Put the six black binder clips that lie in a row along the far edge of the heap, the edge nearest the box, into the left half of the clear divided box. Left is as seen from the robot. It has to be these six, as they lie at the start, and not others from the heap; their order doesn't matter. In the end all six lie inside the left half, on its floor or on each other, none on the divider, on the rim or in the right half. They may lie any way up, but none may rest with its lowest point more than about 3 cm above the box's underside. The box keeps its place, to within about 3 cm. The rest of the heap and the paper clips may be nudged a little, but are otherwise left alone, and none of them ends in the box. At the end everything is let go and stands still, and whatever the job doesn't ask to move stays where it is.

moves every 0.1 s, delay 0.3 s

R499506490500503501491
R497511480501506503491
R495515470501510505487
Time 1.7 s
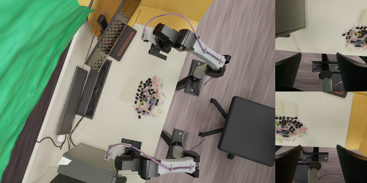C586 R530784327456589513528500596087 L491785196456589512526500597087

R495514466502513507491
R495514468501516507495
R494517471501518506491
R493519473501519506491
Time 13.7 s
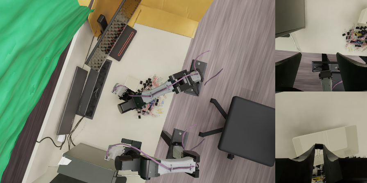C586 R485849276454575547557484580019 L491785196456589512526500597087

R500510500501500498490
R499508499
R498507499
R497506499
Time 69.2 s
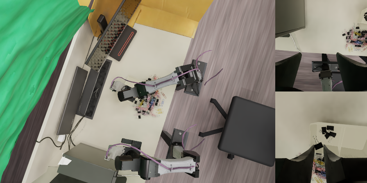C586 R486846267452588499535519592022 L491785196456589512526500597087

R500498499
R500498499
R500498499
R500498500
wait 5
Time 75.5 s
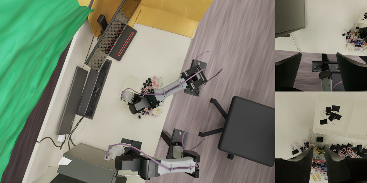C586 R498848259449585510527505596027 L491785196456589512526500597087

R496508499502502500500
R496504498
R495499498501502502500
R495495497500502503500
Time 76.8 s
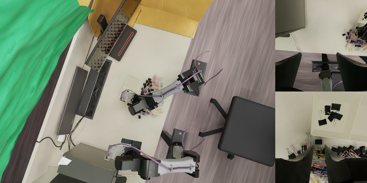C586 R498853259450586513529503596027 L491785196456589512526500597087

hold
R501506501501500499500
R502510501502500498500
R503513502502500497500
R502512501
R500511500
R500511500501500499500
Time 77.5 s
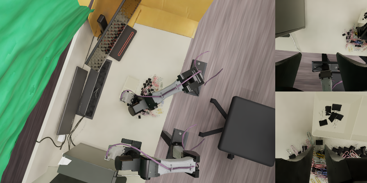C586 R498854259451586514530502596027 L491785196456589512526500597087

R499509500
R499508500
R498508499
R498506499
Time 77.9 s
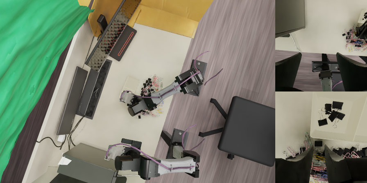C586 R498857259453587515530500596027 L491785196456589512526500597087

R500505500
R500504500
R500503500
R500503500
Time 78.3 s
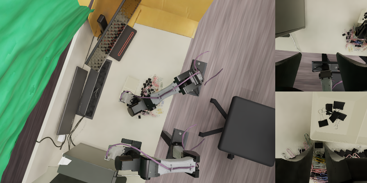C586 R498858259453587515530500596027 L491785196456589512526500597087

R500503500
R501503500
R501503501
R502503501
R502503501
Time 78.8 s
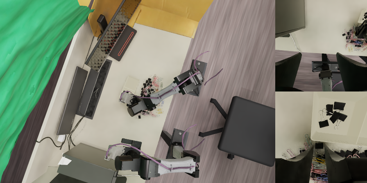C586 R497858259452587515530500596027 L491785196456589512526500597087

R502502501
R502502502
R502502502
R502502501500500499481
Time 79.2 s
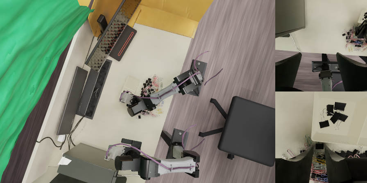C586 R497858259452586515530500596027 L491785196456589512526500597087

R502502501500500499481
R502502501500500499490
R502502501500500499490
R502502501500500499490
R502490500499499501490
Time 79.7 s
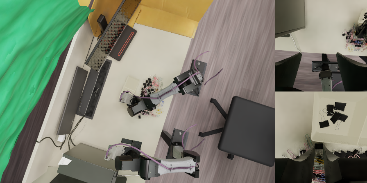C586 R497858259452586515530500596019 L491785196456589512526500597087

R501477499497499503490
R504465498495499504490
R507453497493498505490
R498440498492500508490
R491436501493502510490
R485453506497505505490
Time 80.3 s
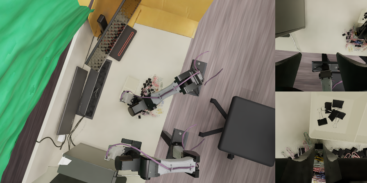C586 R499856260453587514529500596019 L491785196456589512526500597087

R479465509500508501490
R475475517503512498490
R472486522506515496490
R473492525508516495490
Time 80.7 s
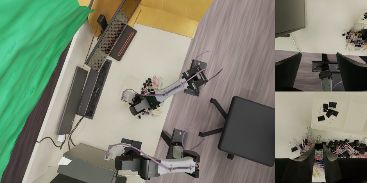C586 R500845260452587513530502595019 L491785196456589512526500597087

R471490526508516496490
R472487524506515499490
R473487522505513501490
R480487516503509502490
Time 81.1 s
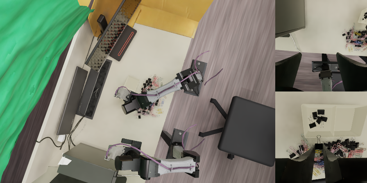C586 R495843267465590526541490590019 L491785196456589512526500597087

R484493511503507502490
R487497509503506501490
R488498508502505501490
R491498507501503502490
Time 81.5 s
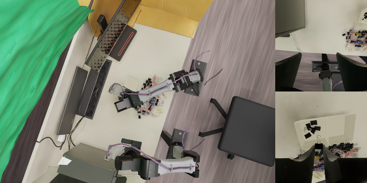C586 R490843272472589535550483585019 L491785196456589512526500597087

R493496506501502502490
R496497506
R497499505501502500490
R499502505502501499490
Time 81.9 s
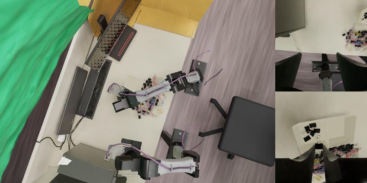C586 R489845272475589538552480583019 L491785196456589512526500597087

R498502505
R497499504
R497496504
R497496504
R497495504
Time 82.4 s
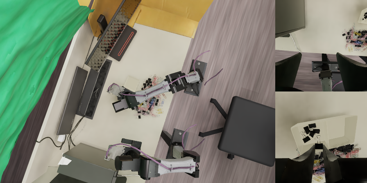C586 R489847273476589538552478583019 L491785196456589512526500597087

R497495504
R496496503
R496496502
R496496502
R497497502
R498498502
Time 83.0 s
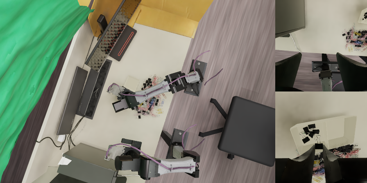C586 R489847273476589539552478583019 L491785196456589512526500597087

hold
hold
hold
hold
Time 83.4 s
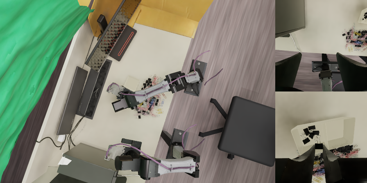C586 R488846274475588539552478582019 L491785196456589512526500597087

R502507501501501498490
R504512502501502497490
R504514502501502497490
R503514502501502497490
R503513501501501497490
R503513501502501497490
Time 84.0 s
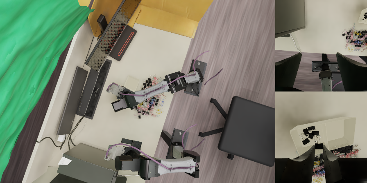C586 R488847274477589540553477582019 L491785196456589512526500597087

R502512501
R501509500
R500508500
R500509500
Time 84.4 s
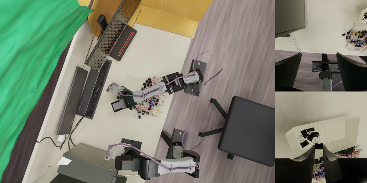C586 R489851274480589542553474581019 L491785196456589512526500597087

R500510499
R500509499
R500506499
R500504499
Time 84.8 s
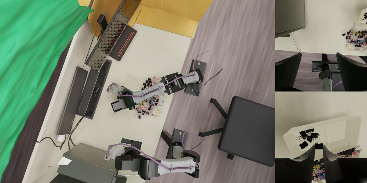C586 R489853275481589542553473581019 L491785196456589512526500597087

R500504499
R501504500
R503504500
R503504501
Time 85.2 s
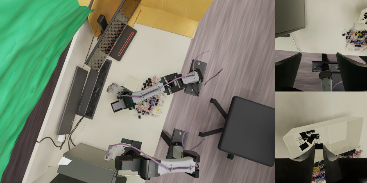C586 R489854274481589542553473580019 L491785196456589512526500597087

R503503501
R503503500
R502502500
hold
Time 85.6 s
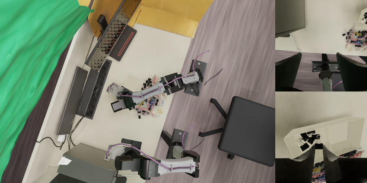C586 R489854274480588542553473580019 L491785196456589512526500597087

hold
hold
R500500500500500500514
R500500500500500499508
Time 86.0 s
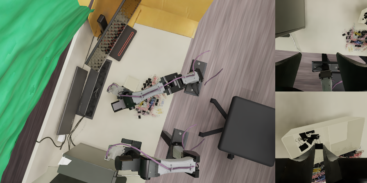C586 R489855275481589543553473580019 L491785196456589512526500597087

R500500500500500499505
hold
R499498499
R499497499
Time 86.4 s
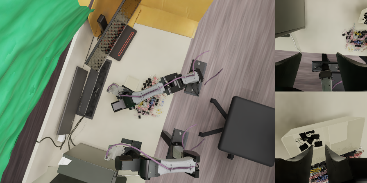C586 R489855275481589543553473580028 L491785196456589512526500597087

R498497499
R497483498498500504500
R495470498497500507500
R496455498496499509500
R497440498495499511500
R497430498494498514500
R497429498494498516500
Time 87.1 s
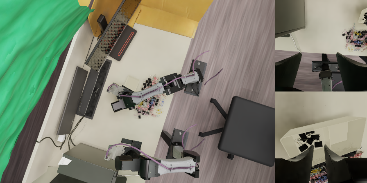C586 R490855275482589543553472580027 L491785196456589512526500597087

R498448499496498511540
R501467500498498506540
R501482500499498503540
R501485500499498502521
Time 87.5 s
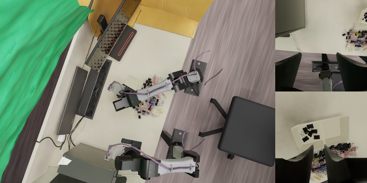C586 R489839275472588539555481581035 L491785196456589512526500597087

R501485500499498503512
R501485500499498503500
R501486500499498503500
R501488501
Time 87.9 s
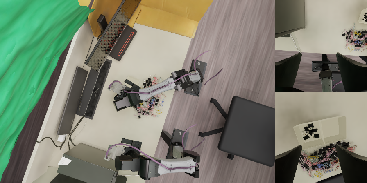C586 R489837275471587539556483581086 L491785196456589512526500597087

R501494501
hold
R502503500
R502503500
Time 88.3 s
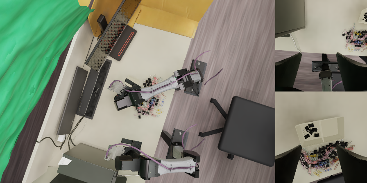C586 R489833275468587538555485582086 L491785196456589512526500597087

R502503500
R502503500
R502503500
R501503500
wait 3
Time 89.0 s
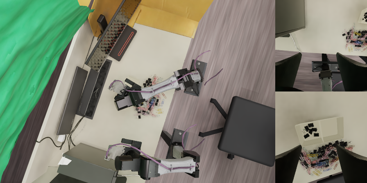C586 R489833275468587538554484583086 L491785196456589512526500597087

hold
hold
hold
hold
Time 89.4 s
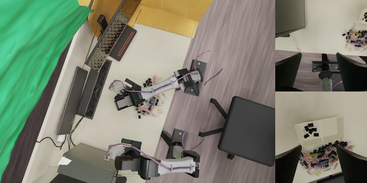C586 R489833275468587538554484583086 L491785196456589512526500597087

hold
hold
hold
hold
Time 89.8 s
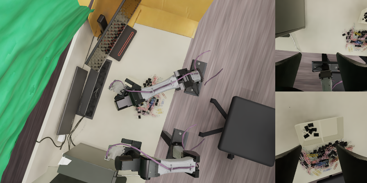C586 R489833275468587538554484583086 L491785196456589512526500597087

hold
hold
